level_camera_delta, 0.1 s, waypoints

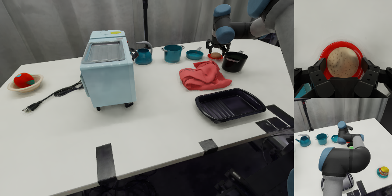R 447 384 923, 27 90 34, 78 -1 -62, 70. Camera 416, -2 63 78, 100 4 0

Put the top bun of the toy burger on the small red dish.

R500492500501501500515
